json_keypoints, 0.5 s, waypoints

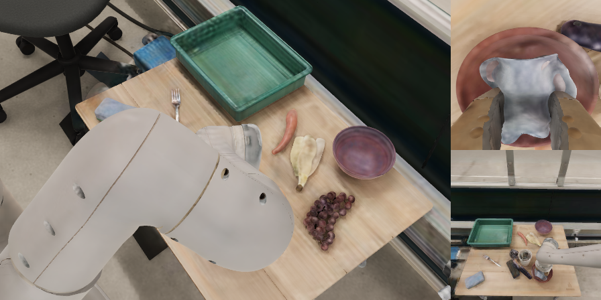R 411 -131 54, -1 -1 -100, 60 80 -1, 59. Camera 83 -506 1046, 37 43 -82, 76 -65 1
{"arm": {"points": [411.6, -130.7, 173.6, 387.3, -163.0, 53.9, 434.6, -99.6, 53.3]}}

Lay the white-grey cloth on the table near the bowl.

{"arm": {"points": [419.7, -152.6, 231.4, 402.6, -176.3, 111.2, 437.9, -128.1, 111.5]}}
